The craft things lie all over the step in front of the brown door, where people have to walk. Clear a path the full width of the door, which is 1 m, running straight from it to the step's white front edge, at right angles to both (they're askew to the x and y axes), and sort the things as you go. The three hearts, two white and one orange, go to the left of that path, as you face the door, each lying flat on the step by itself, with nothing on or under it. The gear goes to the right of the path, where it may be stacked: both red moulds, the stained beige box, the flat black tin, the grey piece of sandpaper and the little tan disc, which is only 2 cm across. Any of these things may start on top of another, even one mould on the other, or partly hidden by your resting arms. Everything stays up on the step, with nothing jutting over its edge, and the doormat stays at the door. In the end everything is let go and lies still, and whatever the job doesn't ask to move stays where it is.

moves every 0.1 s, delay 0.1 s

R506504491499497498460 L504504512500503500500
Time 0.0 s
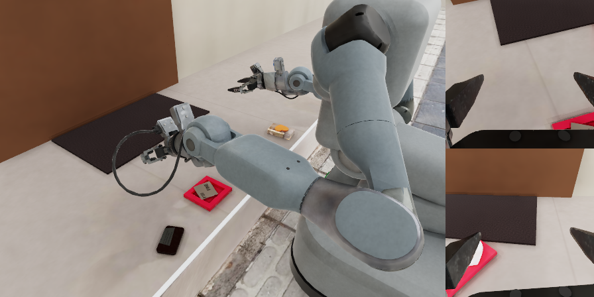C535 R508629556414527542544500590102e655620484 L450628428446556562577503564102e554585317

R511509481498493497460 L509507523500505500500
R521516466497482491460 L517514543499514499500e453483497
R528521454496473486478e549465546 L523519559499523498500e430475500
R532520456498469483490e543456563 L522522557496525498500
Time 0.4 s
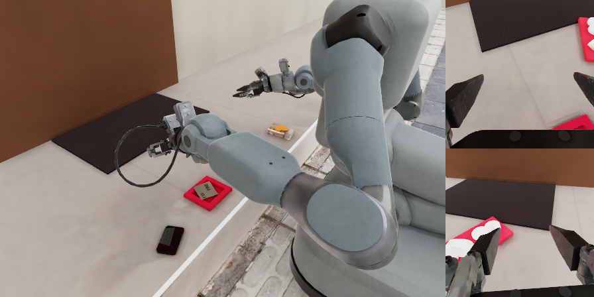C535 R515635542410540518520501598054e664612493 L456632446460557572588503547102e540582318

R530520456499467482500 L521522552495525497500
R528519461502467482500 L516517545494523498500e441494527
R527520461504467482500 L512514539494520499500e451502532
R527521460506466482500e488456566 L511513538493519499500
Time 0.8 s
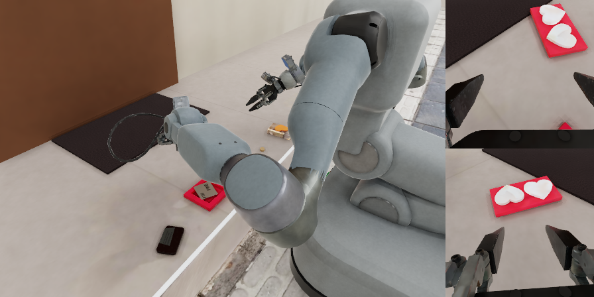C535 R528644523425562477471501596051e672596519 L465640465488564576599502514102e515581328

R527521458508466483500e478464558 L512513540492519499500
R528522458510468485500 L513512544491520500500
R528520455509471488500 L514513547490521501500e457509561
R521514463506479492500 L516514552489521502500e457504570
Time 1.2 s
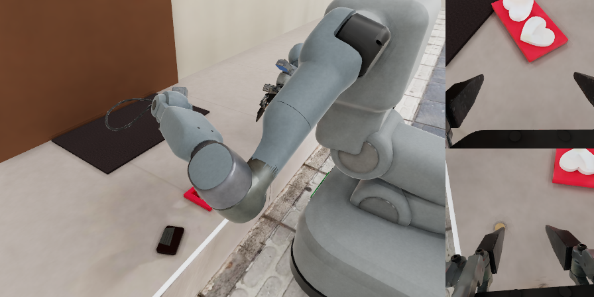C535 R541653506457580459431500572051e664586537 L472646482510574567599501484102e500586349

R515510472504486495500 L516517553487521503500
R507505485502494498500 L514513545490515502500
R502501493 L507509533493509503500
L501507514496504502500
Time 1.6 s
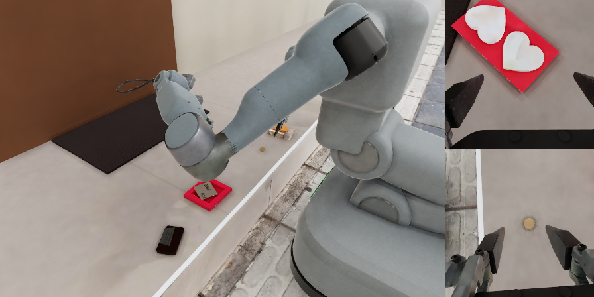C535 R545656499466584457423501564051e660585540 L478652501521583552592500462102e488587372

L501502504
L498502498
hold
hold
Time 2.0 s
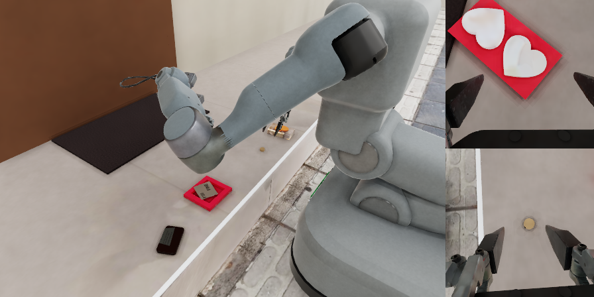C535 R545656499466584457423501564051e660587540 L478652502522583551592500461102e487587378

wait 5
R495512499 L502512507500503500500
R491524498 L505524513500507500500
R489533497 L509535518500509499500
R488537498 L507540518500508499500
R492528498 L504531511499504500500
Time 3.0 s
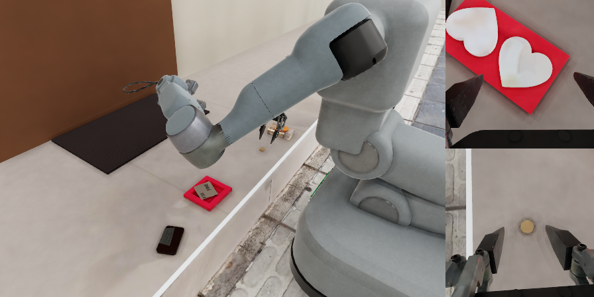C535 R541667497465583457423501564051e657591538 L481664508527583549587501450102e487589384

R496518499 L501519504
R498507501 L500507503
R499502501 L502503502
L502501502
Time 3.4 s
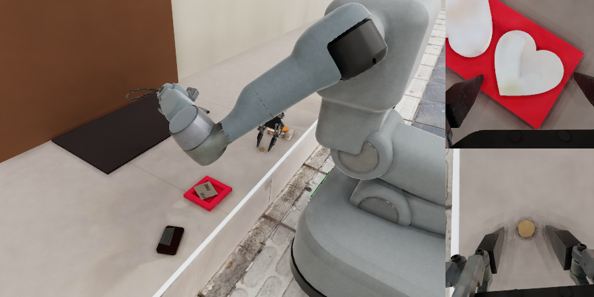C535 R540672496466584457423501564051e655595536 L481669509527584548586500450102e488591388

L502501501
L502501501
L502500502
L502500502
L502500502
L502500502
L502500502
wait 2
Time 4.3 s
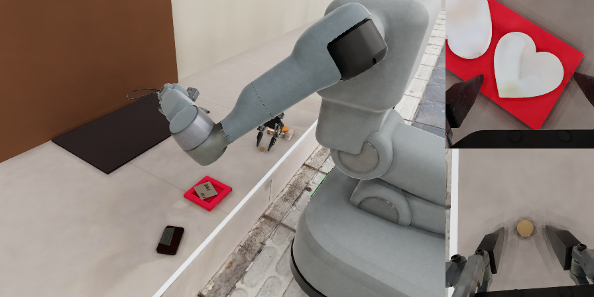C535 R540672497466584457423501564051e654595536 L481669510528583548586500450102e488591388

hold
R500501500
R500502500
R500502500
R501503500
R501503499
R501503499
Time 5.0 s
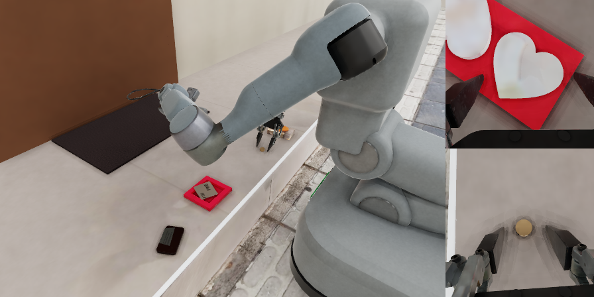C535 R539673497465584457423501564051e654595536 L481669510528583548586500450102e488591388

R501503499
R501504499
R501504499
R500500500
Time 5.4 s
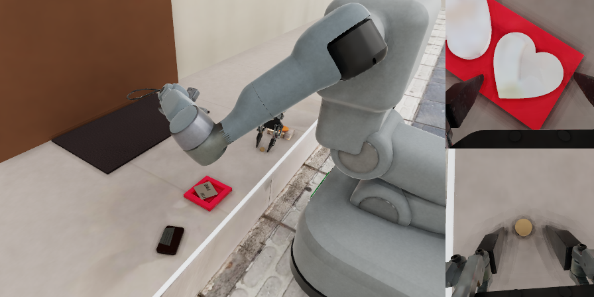C535 R539673497465583457423501564051e654595536 L481669510528583548586500450102e488591388

R500500500
hold
hold
hold
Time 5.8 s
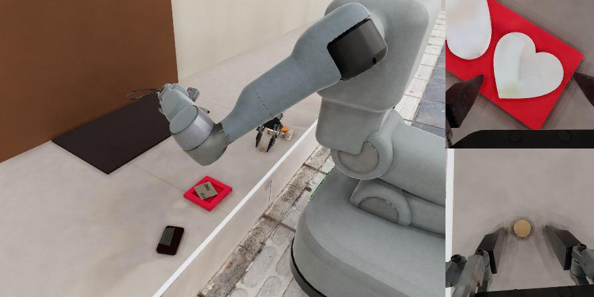C535 R539673497466584457423501564051e654595536 L481669510528583548586500450102e488591388

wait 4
R500499500500500501460 L500500500500500500462
R500497500500500501460 L500500500500500500462
R501498501500500500466 L500500500500500500472
R500498502500500500485 L500500500500500500485
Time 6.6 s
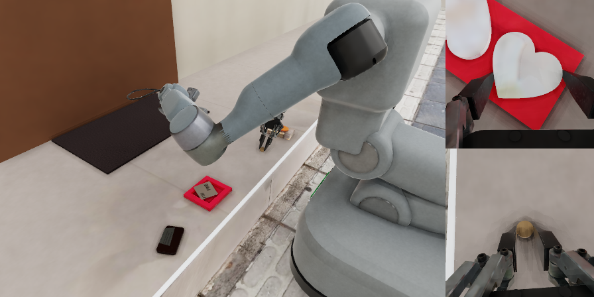C535 R539673497465583457423501564019e654595536 L481669510528583548586500450079e488591388

R499499501500500500488 L500500500500500500485
R499499501500500500488 L500500500500500500485
R500499501500500500488
hold
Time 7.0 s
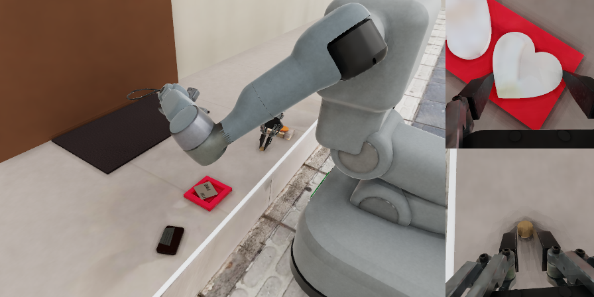C535 R539673497466583457423501563019e655594536 L481669510528583548586500450079e488591387

hold
R501488501 L498489498
R501477502 L497478495
R511467520501502501490 L483471476500496500490
R523462536501503501490 L471471458501492500490
R533475551501504500490 L462482445500490500490
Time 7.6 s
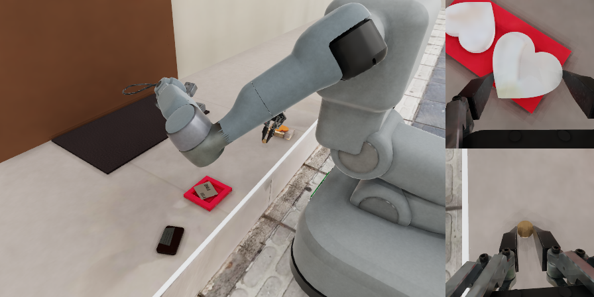C535 R545661504465583457424502565019e660585539 L475660500525583549589500454079e487587378

R537487554501505501490 L464491443500489500490
R541498559501506500490 L464497441500488500490
R542501559501506499490 L463499440500488500490
R542502561501506499490 L462499440500487500490
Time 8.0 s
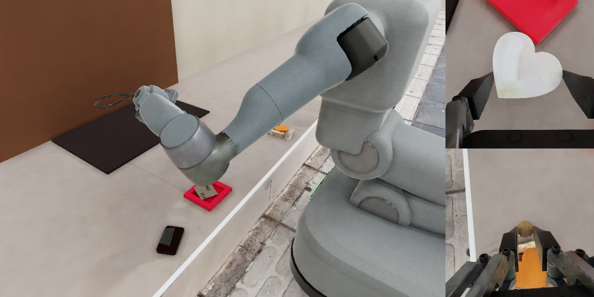C535 R560657526461583460429501570019e672564543 L461658475517583552595500469079e490581357

R543502560501506499490 L462498440500486501490
R544503561501507498490 L462499439500485501490
R544504560501507498490 L463499440500485500490
R544505560502506498490 L462500439500485500490
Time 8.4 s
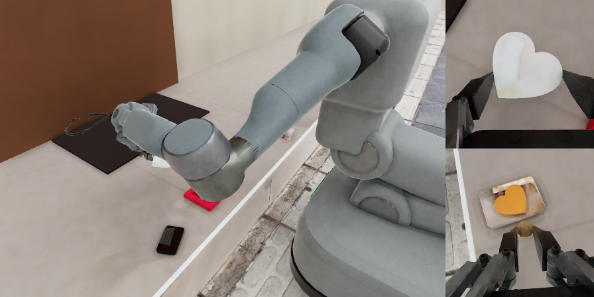C535 R575657550457583463435501576019e674544546 L446658451506583555599500490079e496573340

R546506560501506498490 L460500438500485500490
R543515556501505499490 L460501437499485500490
R540523554501505499490 L460500437499485501490
R523528536500504500490 L460499437499485501490
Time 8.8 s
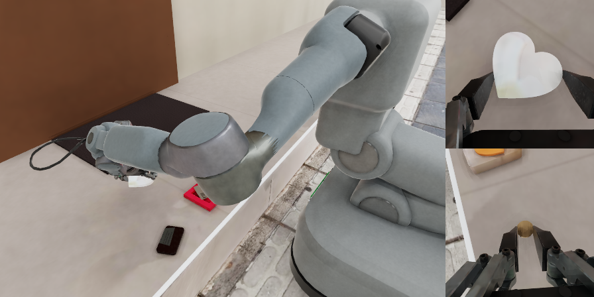C535 R593663571458584465439502579019e673543546 L431658426494583556599500511079e501564331

R509528525501504501490 L460500436499485500490
R498519511501503502490 L460500436499485500490
R498511506 L459500435499486500490
R498505502 L459500435499487501490e504502497
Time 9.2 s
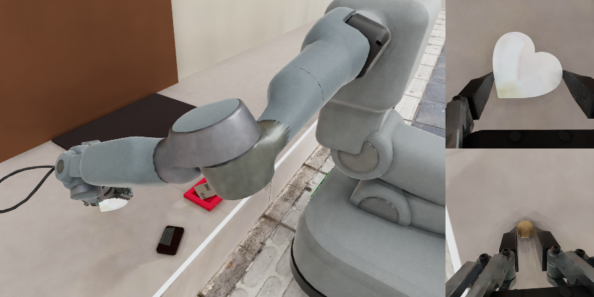C535 R595672577456584468442501581019e675558543 L416658401483583553595499531079e503559327

L459501435499487501490e503508500
L462511441500488500490
L464521444500489500490
L475527463501491500490
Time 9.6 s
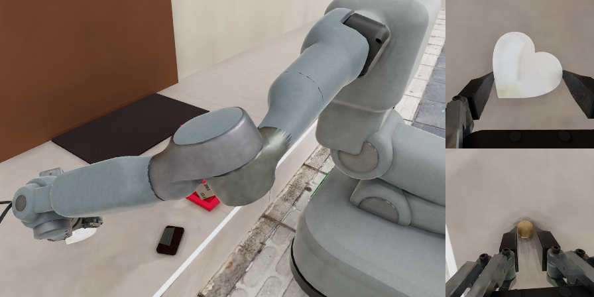C535 R595672577456584468442500582019e675559542 L401663377475583549589500545079e503563328

L485530478500493500490
L494523492
L498514497
L498503498
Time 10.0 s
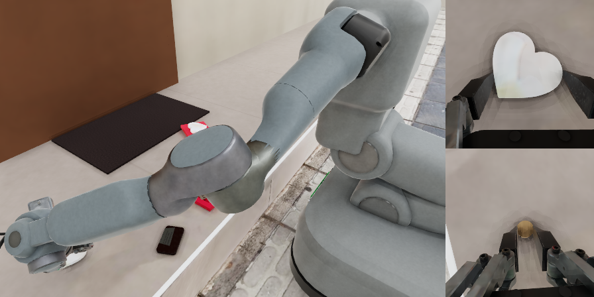C535 R595672577456584468442500582019e675559542 L398673372473583548587500550079e501571333

L499500499
hold
hold
R500500500500500500524 L499499500500500500523
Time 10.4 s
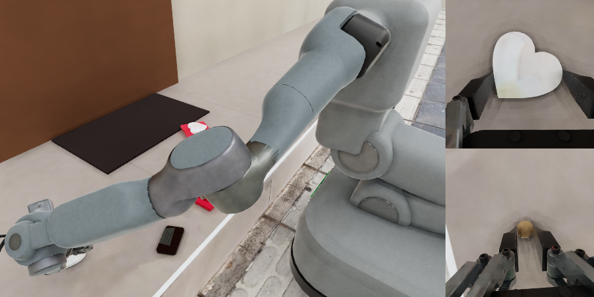C535 R595672577456584468442500582019e675559542 L398673372473583548587500550079e501572334

R500500500500500500524 L499499500500500500523
R500500500500500500519 L499500500500500500518
R500500500500500500505 L500500500500500500506
hold
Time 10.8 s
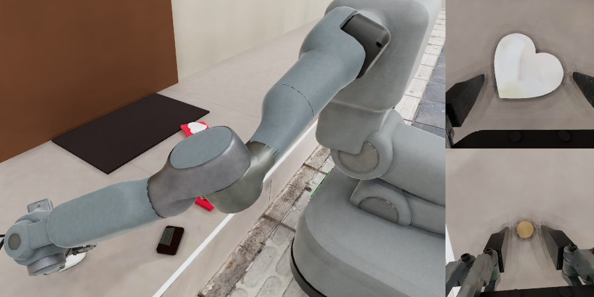C535 R595672577456584468442500582041e675557543 L398673372472583548587500550100e501571333

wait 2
R500486500 L500487500
R500472500 L500476500
R500462502 L505459514500503501500
R501462499 L512449529500506500500
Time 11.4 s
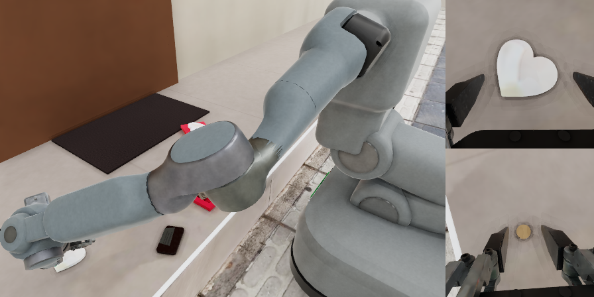C535 R595662578454583468443500582041e674548545 L398664373473584548587500550100e502566330

R502480497 L522459549501509500500
R505498495499498497500 L528475562501510500500
R503503495 L535492569500511499500
R498499500 L532495569500511500500
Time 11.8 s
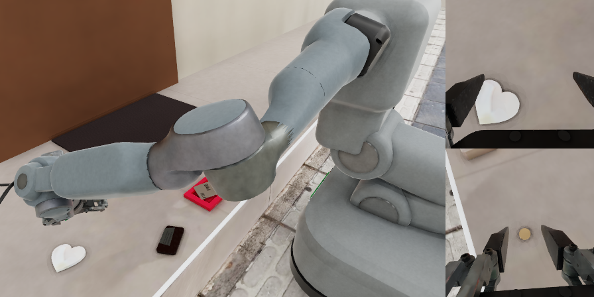C535 R595658577456584467442501581041e672536548 L408653395479584550592500539100e503559327

R499499501 L532497569501511500500
L532498569501512500500
L531498568501512500500
L531497569501512500500
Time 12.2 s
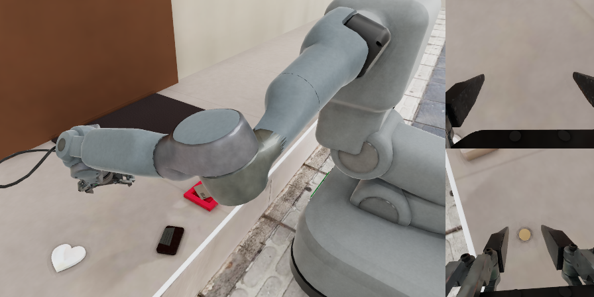C535 R595658577456584467442501581041e672537548 L420653422487584553597500523100e501565331

L531497568501512500500
L532496569501512500500
L531497568501512500500
L531496568501513500500
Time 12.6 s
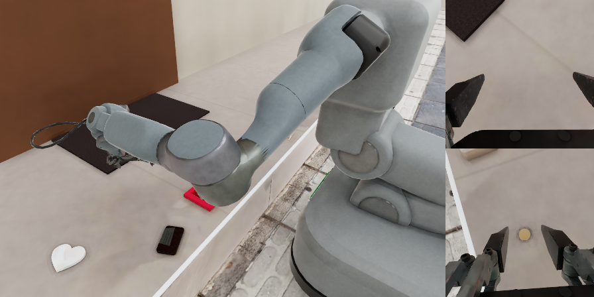C535 R595658577456584467442501581041e672536548 L433653450496584555600500506100e496575342

L530497566501512500500
L529497566501512500500
L530498565500511500500
L529498565500510500500
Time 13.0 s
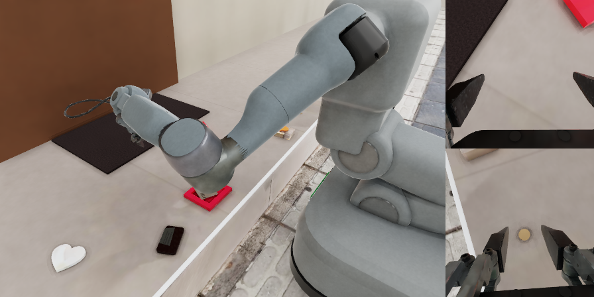C535 R595657577456584467442501581041e672536548 L445652477506583555599500489100e490582360

L529498565500511500500
L528499563500510500500
L527499563500509500500
L528500563499509499500
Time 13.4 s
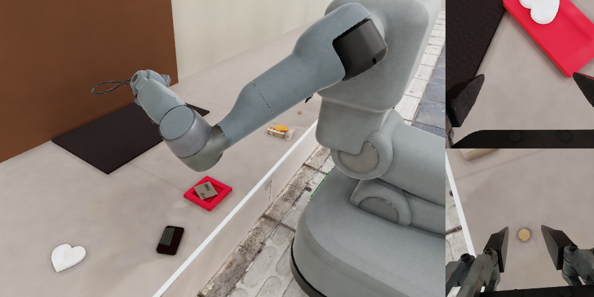C535 R595657577456584467442501581041e672536548 L457652504514583554597501474100e486586381

L526499560499508500500
L523499556500506500500
L517501541500504500500
L511501529499503500500
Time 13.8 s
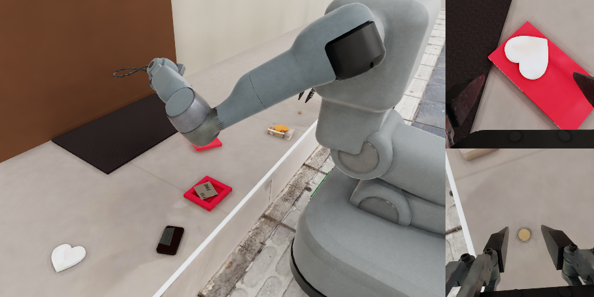C535 R595657577456584467442501581041e672536548 L468651527520583552593500464100e485586401

L502501513
L500500504
L498501499
L498501499
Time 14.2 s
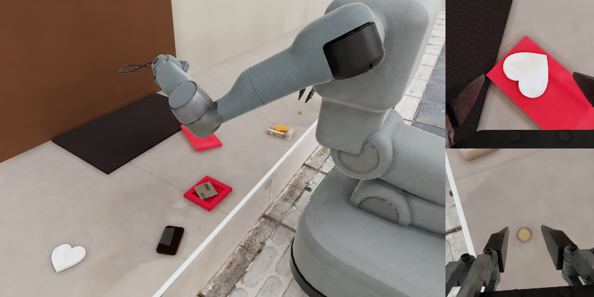C535 R595657577456584467442501581041e672536548 L469652531520583551593500463100e486586408

L499501499
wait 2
L501512504
L503525508500499500500
L507537511500498500500
L506542511
L505531507
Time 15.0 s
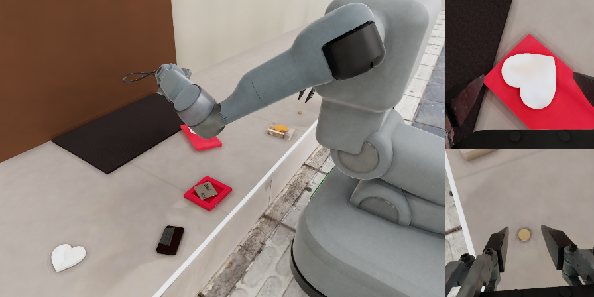C535 R595657577456584467442501581041e672536548 L471664536519583553593501464100e489589411

L501520502
L498508501
L500503500
hold
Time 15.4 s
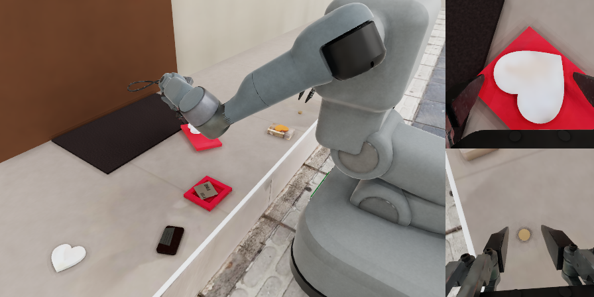C535 R595657577456584467442501581041e672536548 L471668536519583552594500465100e491590414

hold
L500501500500500500462
L500501500500500500462
L500500500500500500472
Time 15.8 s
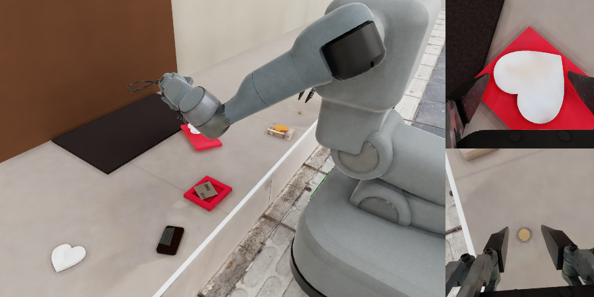C535 R595657577456584467442501581041e672536548 L471668536519583552594500465080e491590414

L500500500500500500483
L500501500500500500483
L500501500500499500483
L499489496
L498478492
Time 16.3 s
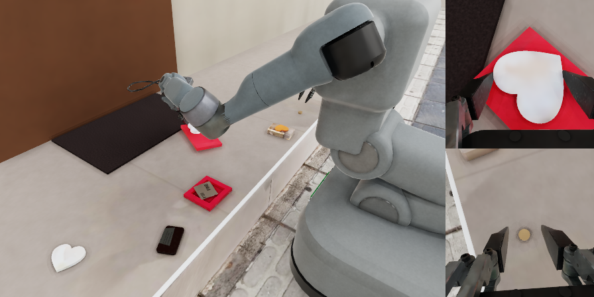C535 R595657577456584467442501581041e672536548 L471668536519583552594500466080e490590411

L489475468500499500490
L484477447501497500490
L479489432500495500490
L485494432501496500490
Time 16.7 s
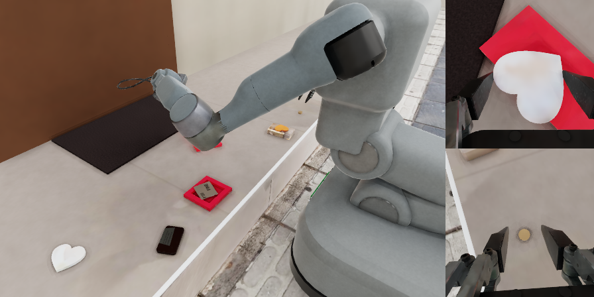C535 R595657577456584467442501581041e672536548 L465660516516584552595500470080e487589393

L485496432501496500490
L483498431500495500490
L482498431500494500490
L482498431501494500490
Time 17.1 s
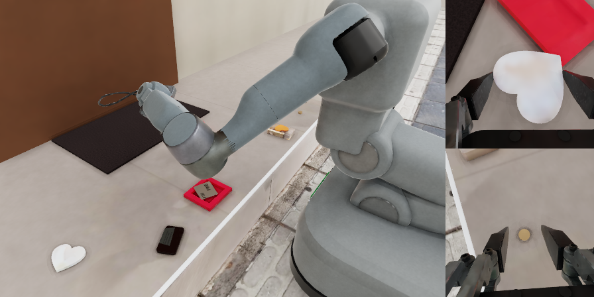C535 R595657577456584467442501581041e672536548 L458660487513584553597500477080e489586366

L481498430501494500490
L481499430500494500490
L480499430500493501490
L480500430500493501490
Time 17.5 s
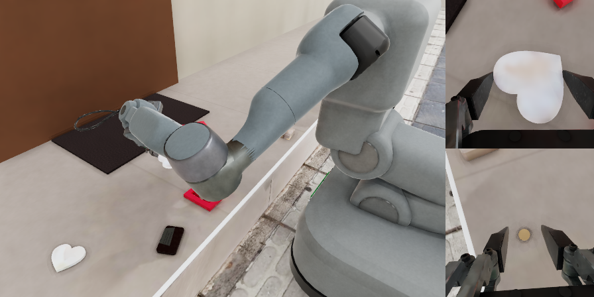C535 R595657577456584467442501581041e672536548 L450659457507583555599500487080e496576344

L481500429499493500490
L480500428499493500490
L479500428499493500490
L478502426499493500490
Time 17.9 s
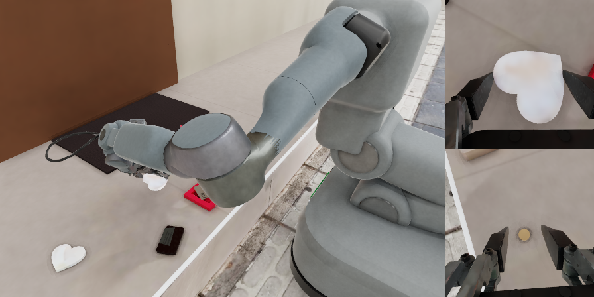C535 R595657577456584467442501581041e672536548 L443659429503583556600500496080e502562329

L478502426499493500490
L478502424499493500490
L478502425498493501490
L479504423498493500490
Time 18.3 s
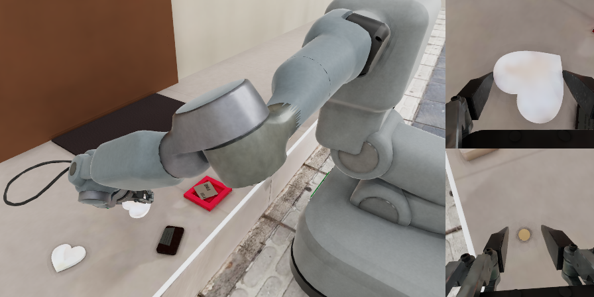C535 R595657577456584467442501581041e672536548 L435658400497582556600500505080e505548323

L480504423498494500490
L479504422498494500490
L479510425499494500490
L478517426498494500490
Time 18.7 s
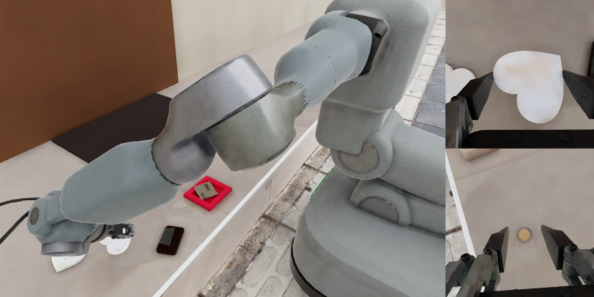C535 R595657577456584467442501581041e672536548 L427660370493583556599500512080e506546322

L485527448499495500490
L487531469500496501490
L493523488
L494513496
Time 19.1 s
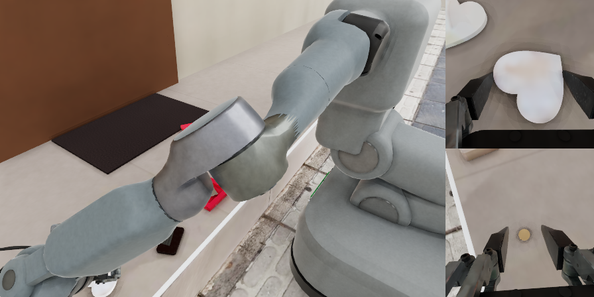C535 R595657577456584467442501581041e672536548 L425672356492583555599499516080e505557324

L495503498
L498502499
L498501500
L498501500
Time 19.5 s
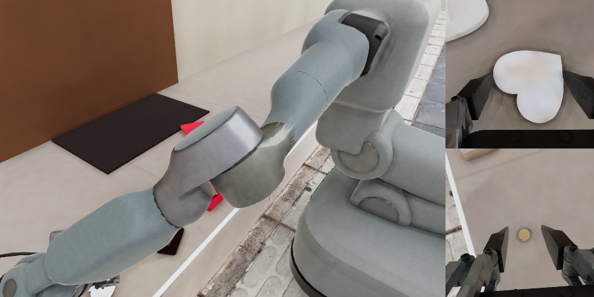C535 R595657577456584467442501581041e672536548 L423673355491583555599500516080e505560325

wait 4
L499501500499499500516
L499501500499499500516
L500501500500500500512
hold
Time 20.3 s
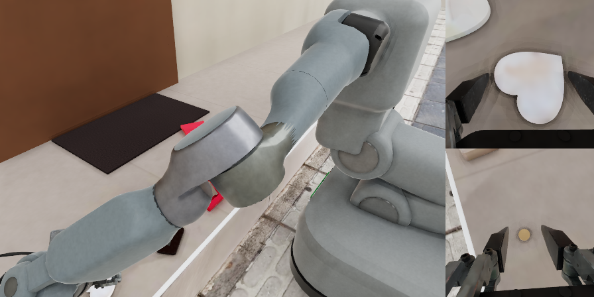C535 R595657577456584467442501581041e672536548 L423673355490583554599500517094e505560325

hold
hold
hold
L501487501
L502475501
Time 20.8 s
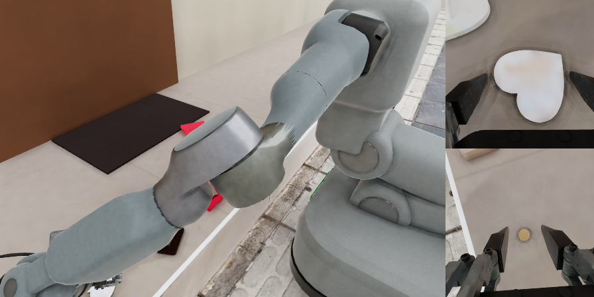C535 R595657577456584467442501581041e672536548 L424672356491583555599500517094e505555324

L518463509499506500500
L536459522500511500500
L557474533500516499500
L570491537499518497500
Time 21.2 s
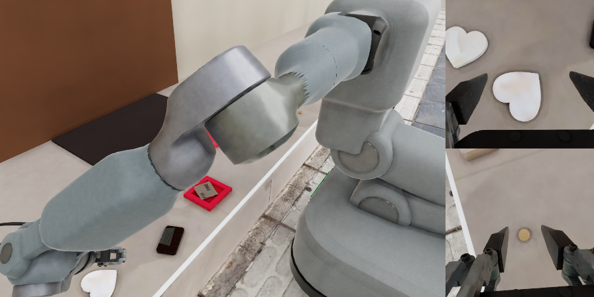C535 R595657577456584467442501581041e672536548 L433656362495583555600503504094e506536322

L573501539500516496500
L565501536500514498500
L551502527500510498500e497475509
L537500521500506498500e497482508
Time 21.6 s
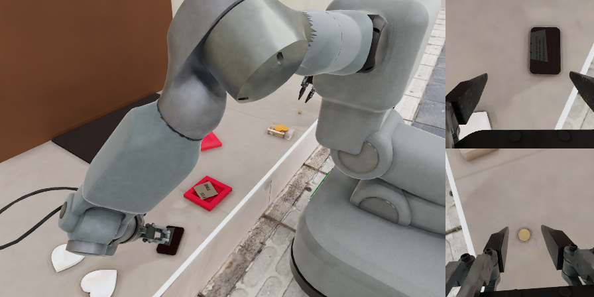C535 R595657577456584467442501581041e672536548 L457656377508583555599501485094e506521324

L519500510
L507499504
L501501498
hold
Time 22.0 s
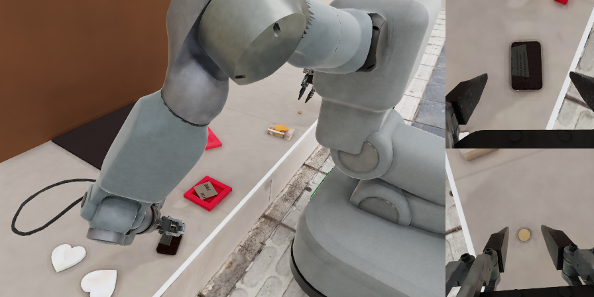C535 R595657577456584467442501581041e672536548 L462656380510583555598500482094e505519326

hold
L501513504500500500484
L502525509500500500484
L504534516500500500489
L501537516
